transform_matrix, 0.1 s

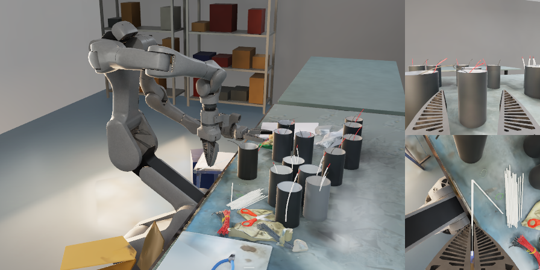R 409 -61 138, 2 2 -100, 88 -47 1, 2. L 545 413 110, 99 -14 0, -14 -99 0, 119. Camera 952 -1670 884, -32 88 -34, 94 34 0
right matrix: 0.475 0.880 0.016 0.409 0.880 -0.475 0.017 -0.061 0.023 0.006 -1.000 0.138; gripper: 0.002
left matrix: -0.001 -0.137 0.991 0.545 0.002 -0.991 -0.137 0.413 1.000 0.002 0.002 0.110; gripper: 0.119

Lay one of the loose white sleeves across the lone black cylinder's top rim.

right matrix: 0.329 0.944 0.032 0.427 0.944 -0.330 0.013 -0.040 0.023 0.027 -0.999 0.196; gripper: 0.000
left matrix: -0.002 -0.137 0.991 0.545 0.002 -0.991 -0.137 0.413 1.000 0.002 0.002 0.110; gripper: 0.120
